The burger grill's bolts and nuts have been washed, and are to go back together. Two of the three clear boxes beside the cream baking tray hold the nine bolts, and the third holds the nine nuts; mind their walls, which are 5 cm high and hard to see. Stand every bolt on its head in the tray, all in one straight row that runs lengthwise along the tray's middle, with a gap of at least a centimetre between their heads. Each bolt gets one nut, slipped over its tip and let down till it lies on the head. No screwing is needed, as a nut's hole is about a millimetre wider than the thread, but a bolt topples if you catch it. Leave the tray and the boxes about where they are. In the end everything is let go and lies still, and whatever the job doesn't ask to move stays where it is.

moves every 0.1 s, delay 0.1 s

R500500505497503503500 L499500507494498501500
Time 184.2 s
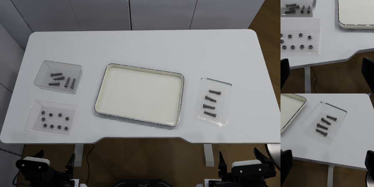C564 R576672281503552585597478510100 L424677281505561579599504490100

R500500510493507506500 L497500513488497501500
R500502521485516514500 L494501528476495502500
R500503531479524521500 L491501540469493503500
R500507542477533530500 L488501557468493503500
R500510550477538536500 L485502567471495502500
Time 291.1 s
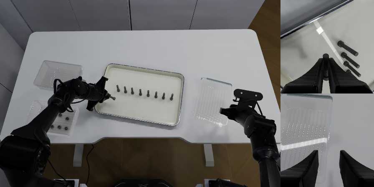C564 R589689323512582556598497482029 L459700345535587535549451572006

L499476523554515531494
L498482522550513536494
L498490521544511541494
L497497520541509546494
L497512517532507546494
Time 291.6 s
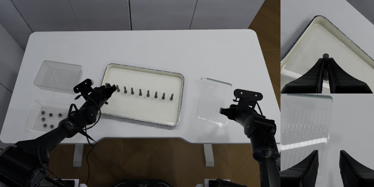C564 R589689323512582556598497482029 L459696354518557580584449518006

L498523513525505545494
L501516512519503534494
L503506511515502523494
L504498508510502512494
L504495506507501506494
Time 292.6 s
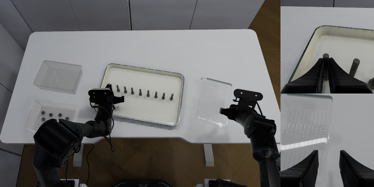C564 R589689323512582556598497482029 L458707359500537593600497501006

L501496499
L501496499
L501496499
L501496499
L501496499
L501496499
L501497499
L501498500
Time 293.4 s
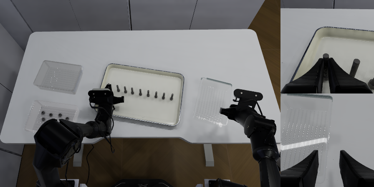C564 R589689323512582556598497482029 L458706359500535594600497501006

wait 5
L501500500
L501501500
L501502500
L501502500499500501494
L501502500499500501517
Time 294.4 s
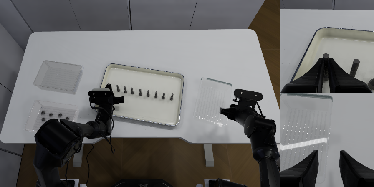C564 R589689323512582556598497482029 L458706359500535594600498501006

L501501500499500500517
L499494496500502498512
L498487492500503496500
L487475483498503487500
L477466476495503479500
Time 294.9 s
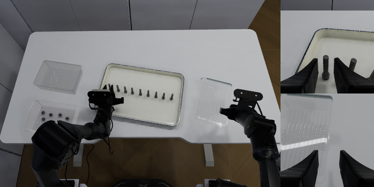C564 R589689323512582556598497482029 L457704357503534594600496499022

L461471470488499471500
L451480466482495468500
L443492466477488471506
L439500467473484476506
L435507467471477486500
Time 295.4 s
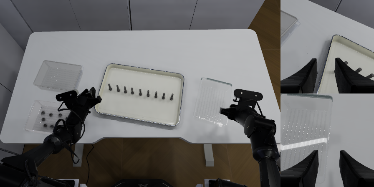C564 R589689323512582556598497482029 L439692346511547587590458511026

L430510465470471494500
L438516468471472503500
L455513477479477506500
L453518479479476512500
L459526484478480515500
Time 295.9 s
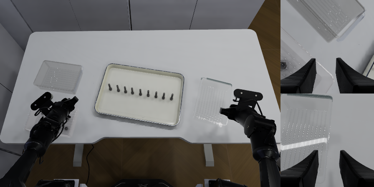C564 R589689323512582556598497482029 L417696334487576564577467554027

L463535485476483518500
L474530489481488513500
L482521493487491508500
L487510495493490502500
L488503495496488499500
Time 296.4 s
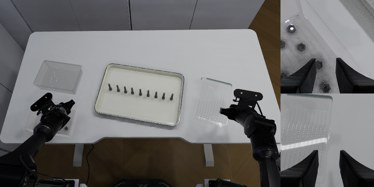C564 R589689323512582556598497482029 L408707330466585540570494572027

L490500495498490499500
L492500495498493499500
L493500496499495500500
L494499497499496501500
L494499497499496501500
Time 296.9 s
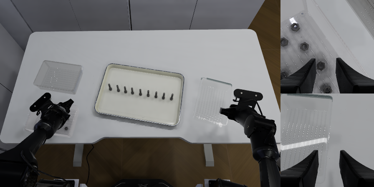C564 R589689323512582556598497482029 L407707330465586537565494576027

L494499497499496501500
L494500497498497501500
L495499497498497501500
L494499497498497501500
L494499497499497501500
L494499497498497501500
L495500497498497501500
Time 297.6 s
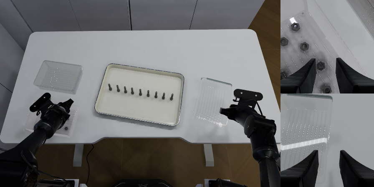C564 R589689323512582556598497482029 L407707330465586537565494576027

L495499497498497501500
L494499497498497502500
L494499497499497502500
L495500497499497501500
L495499497498497501500
L495499497498498502500
L495499497
L495500497498498501500
L495499497498498501500
L495499497498498501500
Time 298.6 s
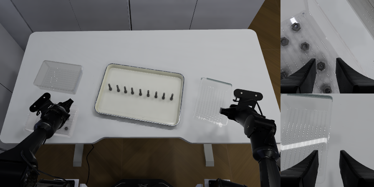C564 R589689323512582556598497482029 L407707330465586537564494576027

L495499497499498501500
L495499497499497501500
L495499497499497501500
L494502497498497501500
L494504497497497501500
L493509495494496502500
L492513495493495502500
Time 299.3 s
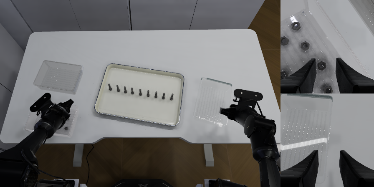C564 R589689323512582556598497482029 L407708329465587535564495576027

L492512495493495502500
L493509495494495501500
L493504496496496501500
L494501497498496501500
L494499497498497502500
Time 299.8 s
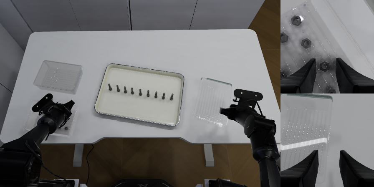C564 R589689323512582556598497482029 L406712329464589529563500578027

L494499497498497501500
L494499497498497501500
L494499497498497502500
L494499497498497502500
L495499497498497501500
L495499497498497501500
L495499497498497501500
L495499497499497502500
L495499496498497502500
L495499496498497501500
L494499496498498502500
L495499497498498502500
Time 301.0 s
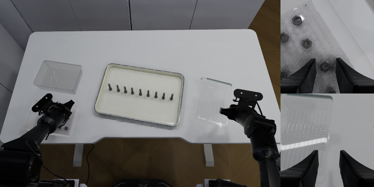C564 R589689323512582556598497482029 L406712329464589529562500578027

L495499497498498501500
L495499496498498501500
L495499496498498502500
L495499497499497502500
L495499497499497501500
L495499496498497501500
L495499496498498502500
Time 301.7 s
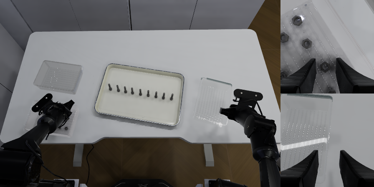C564 R589689323512582556598497482029 L406712329464589529562500578027

L495499497498498502500
L495499497498498501500
L495499497498498502500
L495499496498498502472
L495499497498497501472
L495499497498498501487
L495499497498498502488
